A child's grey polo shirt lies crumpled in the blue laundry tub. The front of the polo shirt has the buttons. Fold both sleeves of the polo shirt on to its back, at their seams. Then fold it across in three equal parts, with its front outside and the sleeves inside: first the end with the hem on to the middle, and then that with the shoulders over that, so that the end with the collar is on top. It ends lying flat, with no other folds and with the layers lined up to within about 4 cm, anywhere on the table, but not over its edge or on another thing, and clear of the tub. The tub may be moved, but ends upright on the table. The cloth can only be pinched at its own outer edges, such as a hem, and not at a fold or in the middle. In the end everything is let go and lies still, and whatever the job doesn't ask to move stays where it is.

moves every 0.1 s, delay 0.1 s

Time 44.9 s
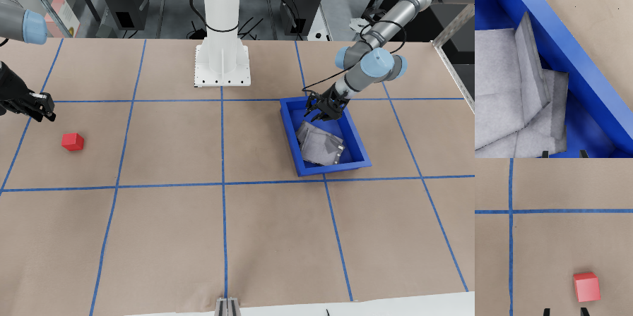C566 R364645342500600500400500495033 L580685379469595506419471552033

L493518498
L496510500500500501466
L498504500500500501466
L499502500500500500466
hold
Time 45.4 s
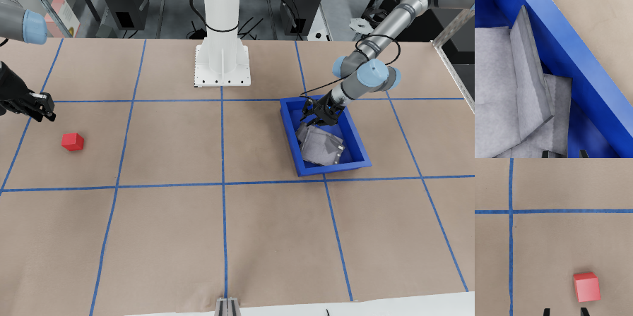C566 R364645342500600500400500495033 L578691378466594506421468551027

L499500500500500500480
hold
hold
hold
hold
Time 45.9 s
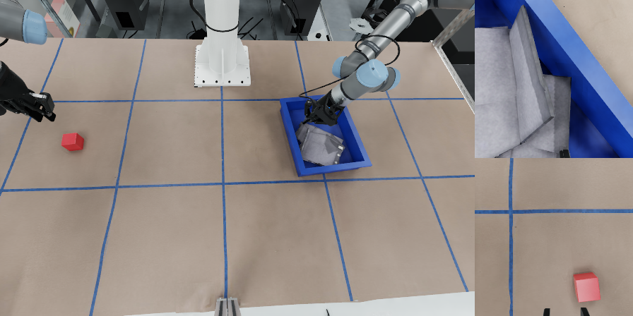C566 R364645342500600500400500495033 L578691378466594506421468551000

hold
hold
L500499500500500500532
L500500500500500500532
L500500500500500500532
L500500500500500500532
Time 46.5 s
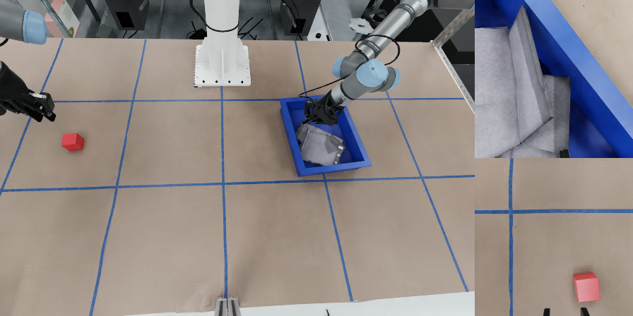C566 R364645342500600500400500495033 L578691378466594506421468551007

L501500500500500500518
hold
hold
hold
hold
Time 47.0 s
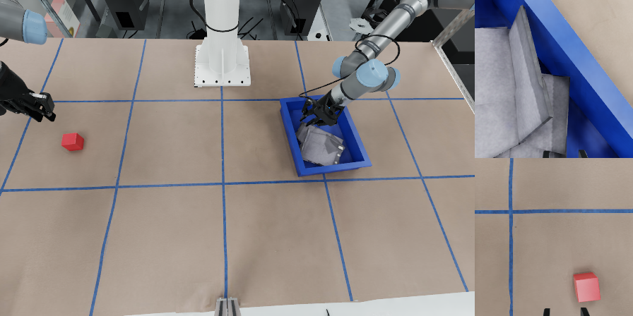C566 R364645342500600500400500495033 L578691378466594506421468551032

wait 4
L499500499
L499500499499500499500
hold
L498501499498500498500
L497503499495499494500
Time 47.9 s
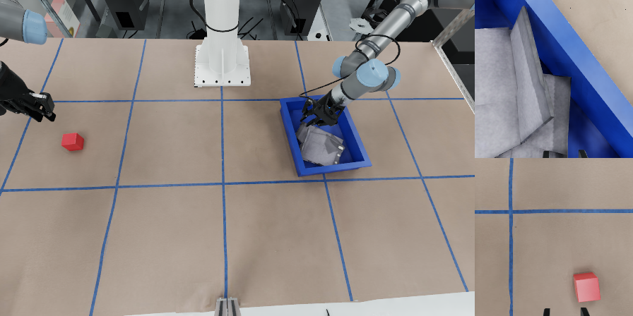C566 R364645342500600500400500495033 L578691378466594506420468552032

L496506500492498492500
L495509499488497487500
L495512499485496484500
L496513499483495481500
L497514498482495480500
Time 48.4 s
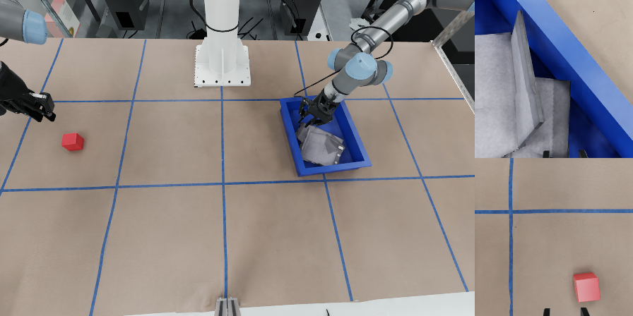C566 R364645342500600500400500495033 L577693377476597496417482552032

L499514498482495480500
L500514498482495480500
L499510499486496486500
L499506500490498490500
L499503500495499495500
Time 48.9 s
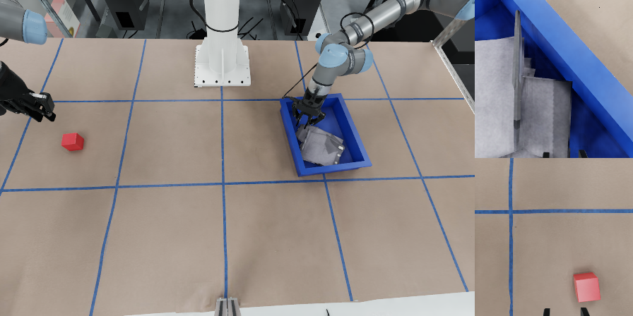C566 R364645342500600500400500495033 L576697376497597478413508549032

L499501500497500498500
hold
hold
hold
hold
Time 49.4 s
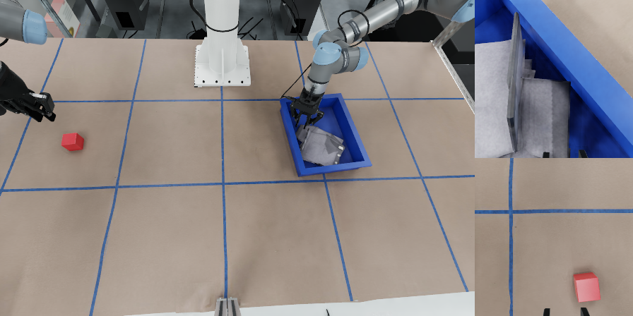C566 R364645342500600500400500495033 L576697376500596474413513548032

hold
hold
hold
L500500500501500500468
L501500500501499500468
L501500500500499499468
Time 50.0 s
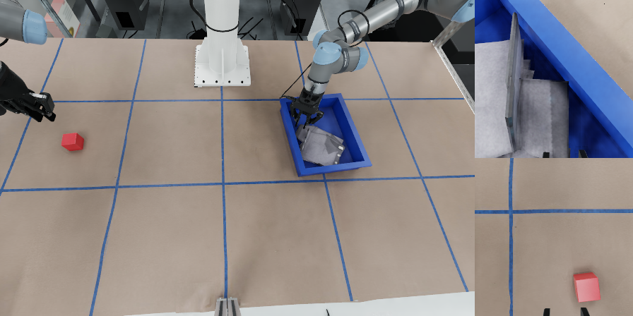C566 R364645342500600500400500495033 L576697377499597474413512548032

hold
L500500499500500499482
L500500499500500500485
L499500500500500500486
L499500500500500500486
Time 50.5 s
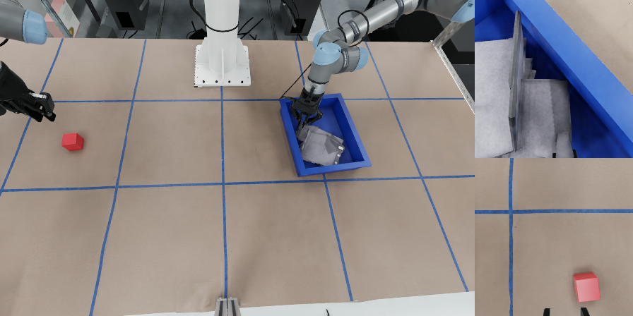C566 R364645342500600500400500495033 L576698376500597474413513547014

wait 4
L502497501
L503494501
L505490501
L507488501
L509484500
L510482498
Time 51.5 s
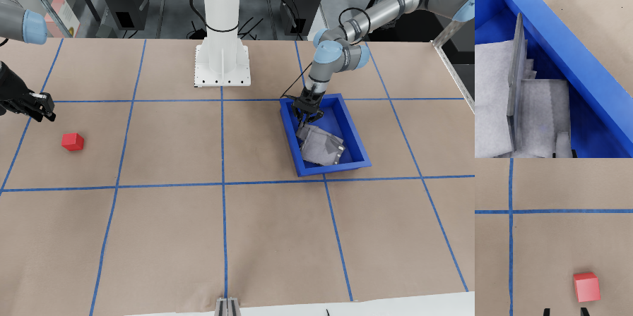C566 R364645342500600500400500495033 L577696377500597474413513547013

L511476497
L512471497501501500490
L508462495505502499490
L505455495508503498490
L502446492511504497490
